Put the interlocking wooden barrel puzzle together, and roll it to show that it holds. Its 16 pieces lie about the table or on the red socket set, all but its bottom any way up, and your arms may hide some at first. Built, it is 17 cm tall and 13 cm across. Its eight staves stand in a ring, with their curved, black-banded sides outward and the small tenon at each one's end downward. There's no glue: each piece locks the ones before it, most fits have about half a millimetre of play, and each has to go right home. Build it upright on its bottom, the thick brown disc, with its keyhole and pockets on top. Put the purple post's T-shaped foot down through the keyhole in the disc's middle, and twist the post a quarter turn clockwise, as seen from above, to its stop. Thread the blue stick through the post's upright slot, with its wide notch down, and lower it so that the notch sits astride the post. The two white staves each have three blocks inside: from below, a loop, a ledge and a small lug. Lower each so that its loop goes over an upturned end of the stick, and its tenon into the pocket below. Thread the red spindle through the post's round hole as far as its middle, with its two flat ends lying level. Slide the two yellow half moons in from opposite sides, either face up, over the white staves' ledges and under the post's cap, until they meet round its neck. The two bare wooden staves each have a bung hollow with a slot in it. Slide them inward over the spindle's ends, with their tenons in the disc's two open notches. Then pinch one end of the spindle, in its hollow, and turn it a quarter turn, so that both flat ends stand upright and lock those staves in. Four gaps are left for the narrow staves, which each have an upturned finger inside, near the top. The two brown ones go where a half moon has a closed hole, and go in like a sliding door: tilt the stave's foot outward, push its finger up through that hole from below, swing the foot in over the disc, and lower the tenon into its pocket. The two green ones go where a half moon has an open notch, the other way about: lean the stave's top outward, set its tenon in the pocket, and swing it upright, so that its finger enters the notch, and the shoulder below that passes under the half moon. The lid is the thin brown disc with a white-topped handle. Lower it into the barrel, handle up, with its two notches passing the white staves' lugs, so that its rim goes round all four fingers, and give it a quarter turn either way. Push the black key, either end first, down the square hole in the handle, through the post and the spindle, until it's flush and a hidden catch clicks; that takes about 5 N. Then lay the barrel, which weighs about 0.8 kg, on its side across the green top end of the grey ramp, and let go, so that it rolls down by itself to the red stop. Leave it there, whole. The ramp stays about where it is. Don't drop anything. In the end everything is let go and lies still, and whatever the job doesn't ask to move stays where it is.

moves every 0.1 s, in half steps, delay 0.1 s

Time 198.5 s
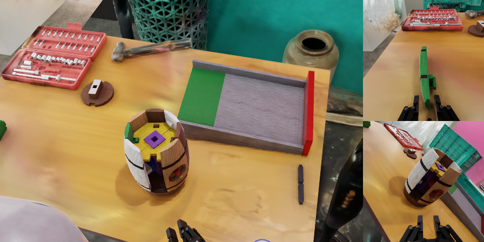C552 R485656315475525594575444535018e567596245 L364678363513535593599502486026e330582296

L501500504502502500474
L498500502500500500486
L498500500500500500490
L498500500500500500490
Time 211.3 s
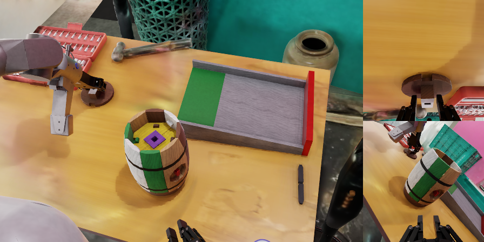C552 R485656315475525594575444535018e567596245 L427676422509586550402500518034e376576336

L500504498498498500466
L500502498500500500479
L500502498500500500481
L500502498500500500481
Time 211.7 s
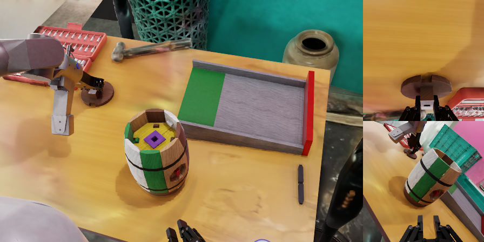C552 R485656315475525594575444535018e567596245 L427677422509586550402500518020e377577336

L500500498500500498481
hold
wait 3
L500490500
L500480500
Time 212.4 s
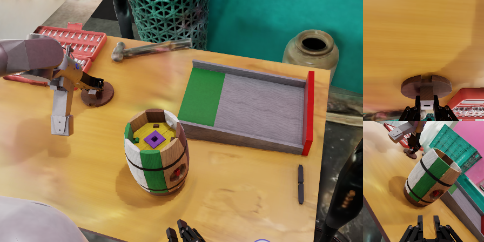C552 R485656315475525594575444535018e567596245 L427677422509586549402501518020e376576336

L500460502
L501448504
L511426493500504500490
L518412482500508500490
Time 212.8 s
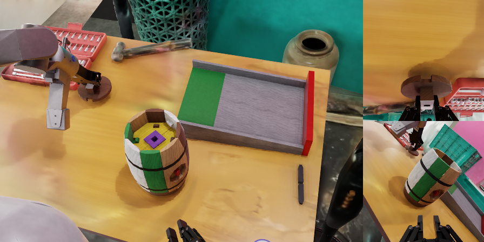C552 R485656315475525594575444535018e567596245 L427669421509587549402500518020e372572336

L538400459502514500490
L552396439502518500490
L563400426500524498490
L563402424502524498490
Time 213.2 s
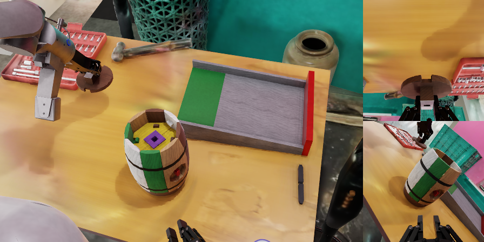C552 R485656315475525594575444535018e567596245 L435651411514587547404500528020e365562335

L564410418502524500490e475474489
L569418413502526500490e484480493
L574428408500528498490
L573436406500530500490
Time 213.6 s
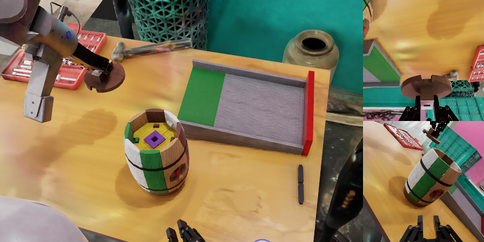C552 R485656315475525594575444535018e567596245 L448634393522587544410500544020e361556333

L575448403502530500490
L580458398502530500490
L581482394500532500490
L582496391502532500490e538514516
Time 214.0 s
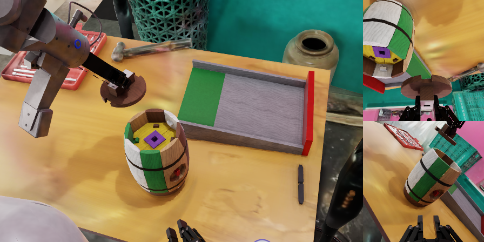C552 R485656315475525594575444535018e567596245 L465625370532587538423500564020e364553335

L563512414500524500490e534524513
L547522436498518498490
L522528470500510500490
L508532488
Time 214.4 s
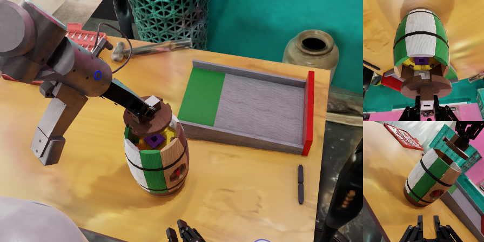C552 R485656315475525594575444535018e567596245 L474628358537587534432500573020e370556337

L499528496
L500520498
L500510500
L500504500
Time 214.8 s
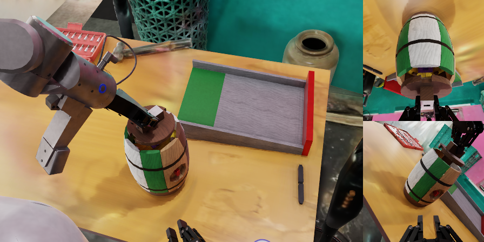C552 R485656315475525594575444535018e567596245 L475632357537587533433500574020e370558337

hold
hold
L500508500
L500512500502498498490
L500516498
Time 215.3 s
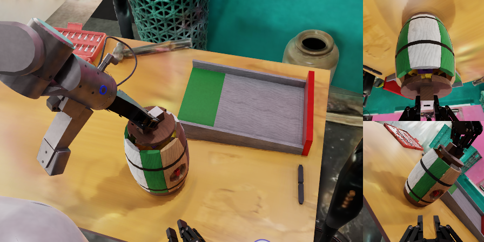C552 R485656315475525594575444535018e567596245 L475633357537587534432500574020e370558337

L499516496
L498510498
L498510500
L500512500
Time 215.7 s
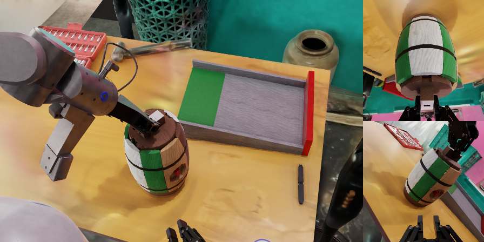C552 R485656315475525594575444535018e567596245 L475635357537586534432500574020e370560337

L500514500
L500514500
L500512498
L500510498
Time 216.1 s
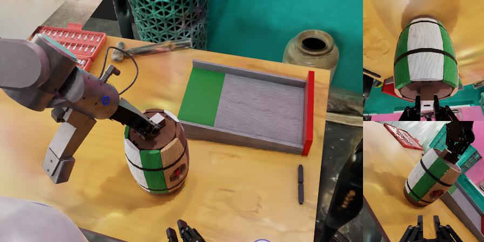C552 R485656315475525594575444535018e567596245 L475638357537586534432500573020e371561337

L500508500
L500508500
L500512500
L500516500
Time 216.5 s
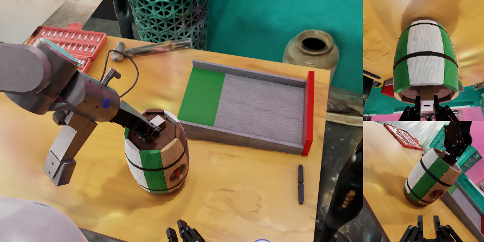C552 R485656315475525594575444535018e567596245 L475640357537586534432500573020e371562337

L500512500
L500512500
L500514500
L500514498
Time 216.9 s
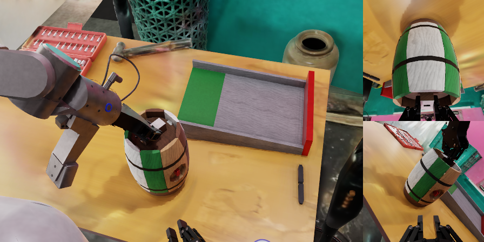C552 R485656315475525594575444535018e567596245 L475642357537586534432500573020e371563337

L500506500
hold
hold
hold
L500502498498516502490
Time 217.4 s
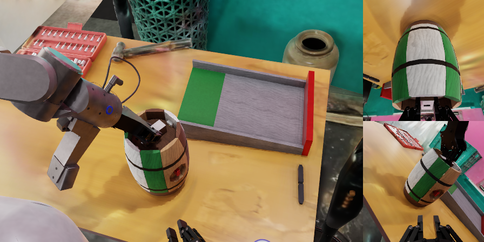C552 R485656315475525594575444535018e567596245 L475643357537586534432500573020e371563337

L502500498498532502490
L496500501498536502490
L494502501500536502490
L495502503500536500490
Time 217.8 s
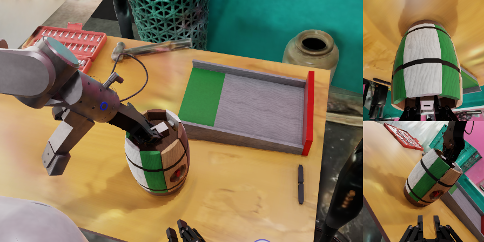C552 R485656315475525594575444535018e567596245 L476643356544587524451500587020e370561337

L497500503500536500490
L495500503500536502490
L495500503500536502490
L497500503500536502490
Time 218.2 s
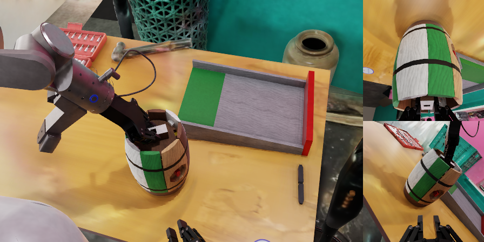C552 R485656315475525594575444535018e567596245 L475643356549587511478500597020e369558337

L498500502500536502490
L498500502500536502490
L499500504500536500490
L499500504500536500490e524490505
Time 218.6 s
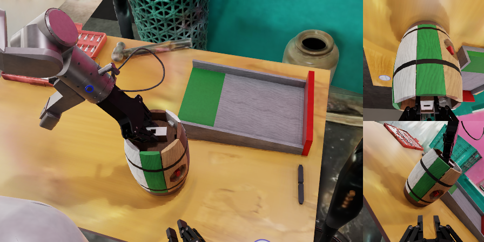C552 R485656315475525594575444535018e567596245 L475643355550587497506501600020e373553338

L499500504500536502490
L500500502500536500490
L501500504502538500490
L499500504502538500490
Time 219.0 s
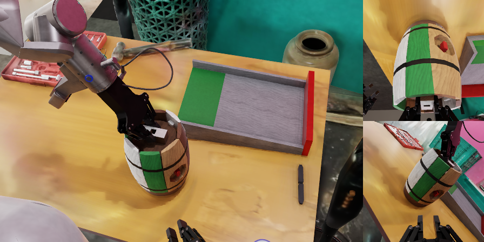C552 R485656315475525594575444535018e567596245 L475643355547587483533501594020e379552339

L500500502500536500490
L501500504500536502490
L503502503502536500490
L503502503502536500490
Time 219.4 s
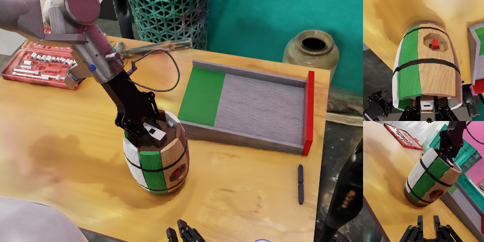C552 R485656315475525594575444535018e567596245 L475643355539587469561500579020e388552340

L500502502500536500490
L503500503500520500490
L503500503e516492498
Le508490498
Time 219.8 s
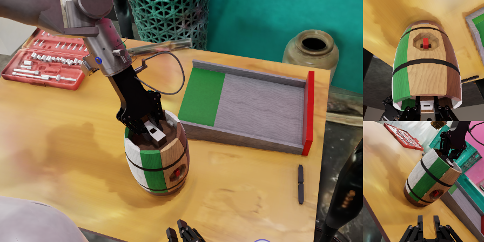C552 R485656315475525594575444535018e567596245 L475643355534587463573500568020e393553340

hold
hold
hold
L500500500500500500514
L500500500500500500508
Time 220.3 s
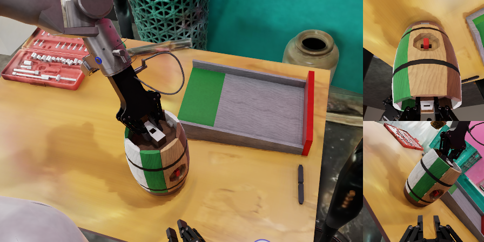C552 R485656315475525594575444535018e567596245 L475643355534587463573500568021e394552340

R522506505497508505500 L498490502500500500506
R543510511492514510500 L497478505
R578518518485524516507e514476470 L493462508e499468496
R599522523480532521507e517468465 L492452510e497460495
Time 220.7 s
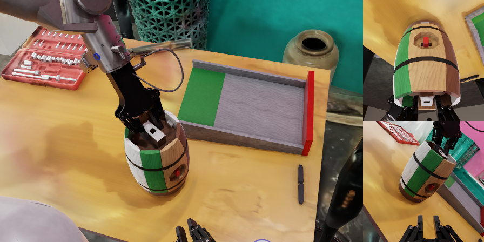C552 R491658317480528594581451532019e568594244 L474640356534587463573501568028e393550340

R608522523478536521505 L484450512495484503500
R604520524478534521500 L481448506486470503500
R602518526480534521500 L473468500475444506500
R605516530482534520500 L474488492465424508500
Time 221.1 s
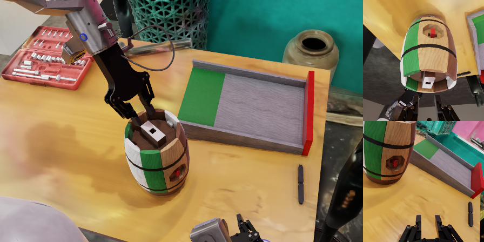C552 R513664321499543590594470516023e572586239 L472631357539584463560508580028e388545339

R603514530482534522500 L466502485459420511500
R605514532482534520500e511464487 L468502485457422510500
R595510530484530518500e508470488 L467502483455424508500
R587512524485528516500 L465504483451424509500
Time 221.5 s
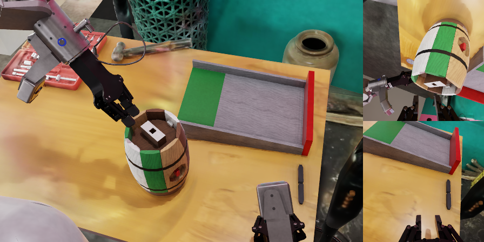C552 R534669326512557581599487495023e574579238 L466630355555577467504537593028e372546336

R563510517488520511500 L465508483448424507500
R547502518493514508500 L465512483448426505500
R523500511499506504500 L463520482446428506500
R510498506 L461526480446428504500
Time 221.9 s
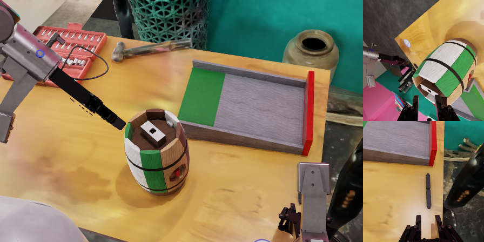C552 R545671329517565574598494482023e575575238 L460631353569568474456567560028e355552330

L458536479443430502500
L456542477441430503500
L458544479441432501500e441536448
L462542476440432497500e445538445
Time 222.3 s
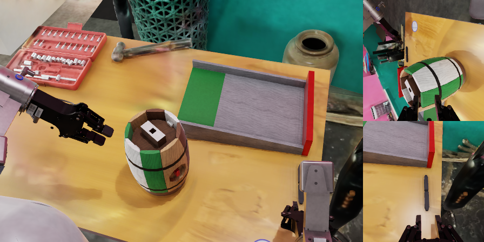C552 R546671329517564575598494482023e575575238 L452638350578561487438579497028e343557321

L468538476439432491500
L468538474438434489500
L471536480436436490500
L475530481435436486500
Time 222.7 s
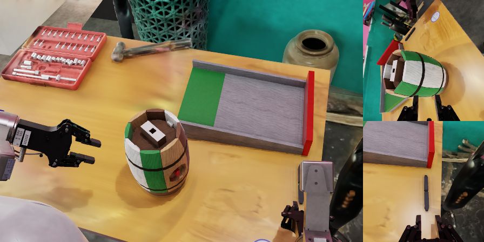C552 R546671329517564575598494482023e575575238 L445646347585552505466562430028e333563310

L480522486435438484500
L480522486433440482500
L485516489441448484500e483518469
L485518487446454486500e486516472
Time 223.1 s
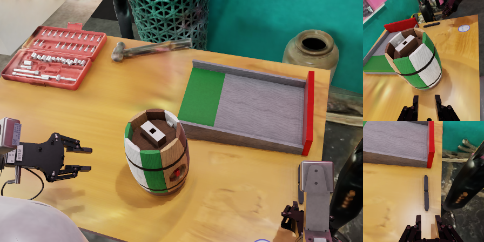C552 R546671329517564575598494482023e575575238 L442649346586547519506528404028e330565305

L492510492461466488500
L492508493474476492500
L498500498487488495500
hold
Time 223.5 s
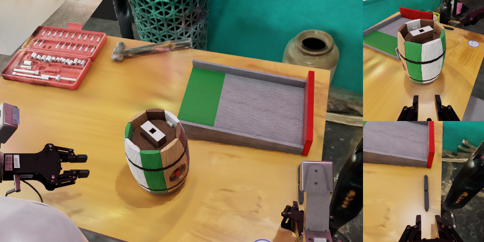C552 R546671329517564575598494482023e575575238 L440651345585547526529501404028e328567302

hold
hold
R504516520
R509532539
R508526537
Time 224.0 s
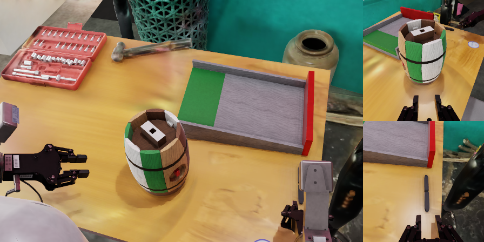C552 R547674331517564575598494483023e575577238 L440651345585547526529500404028e328567302

R506514525
R506510517
R503510516
R503510516
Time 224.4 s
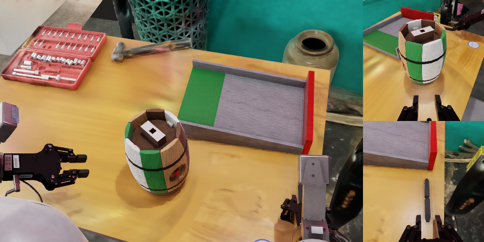C552 R548677336517564575598494482023e574581240 L440651345585546526529500404028e328567302

R503510516
R503508512
R502506510
R501502506500500500476
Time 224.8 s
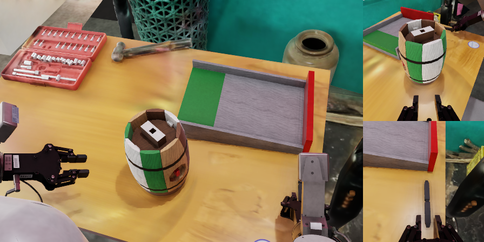C552 R548679338517564575598494482023e573584242 L440651345585546526529500404028e328567302

R501500504500500500476
R500498502500500500487
R500498502500502500492
R500498502500502500492
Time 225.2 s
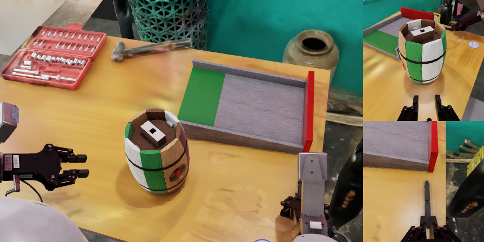C552 R549680338518564575598494482009e573584242 L440651345585546526529500404028e328567302

R498498502500500500492
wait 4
R498488502
R498476502
R502460502
